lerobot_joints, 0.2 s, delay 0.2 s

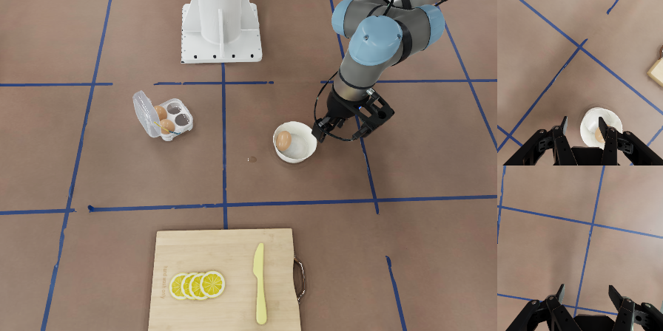R joints 84 -100 102 -89 133 -3, 419 -794 185, -5 -2 -100, 14 -99 2, 87. L joints -39 -114 -104 -91 -116 -98, 451 263 105, 1 1 -100, 59 -81 -1, 67. Camera 859 0 799, -42 7 -91, 6 100 5
{"right_j1.pos": 83.7, "right_j2.pos": -100.1, "right_j3.pos": 101.9, "right_j4.pos": -88.7, "right_j5.pos": 133.4, "right_j6.pos": -2.8, "right_grip.pos": 100, "left_j1.pos": -39.3, "left_j2.pos": -114.0, "left_j3.pos": -104.0, "left_j4.pos": -91.1, "left_j5.pos": -116.4, "left_j6.pos": -97.5, "left_grip.pos": 77}

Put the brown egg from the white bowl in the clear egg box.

{"right_j1.pos": 83.7, "right_j2.pos": -100.1, "right_j3.pos": 101.9, "right_j4.pos": -88.7, "right_j5.pos": 133.4, "right_j6.pos": -2.8, "right_grip.pos": 100, "left_j1.pos": -34.6, "left_j2.pos": -122.6, "left_j3.pos": -97.5, "left_j4.pos": -90.9, "left_j5.pos": -114.0, "left_j6.pos": -109.4, "left_grip.pos": 77}
